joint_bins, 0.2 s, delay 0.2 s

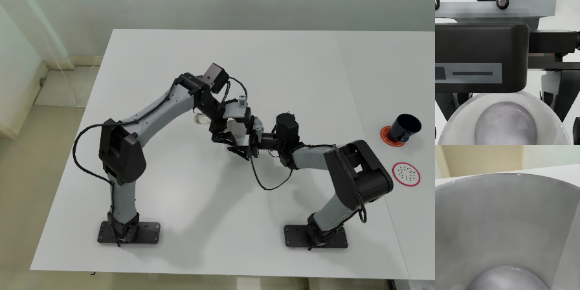R joints 23 94 34 40 -54 -14, 292 -36 147, 19 96 -19, 98 -19 -2, 80. L joints -38 112 106 -62 35 55, 292 -42 200, -12 -64 -76, -98 18 1, 98. Camera -165 7 899, 50 2 -87, 2 -100 0

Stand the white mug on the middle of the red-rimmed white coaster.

123 124 125 125 123 125 189 133 126 137 113 130 134 255
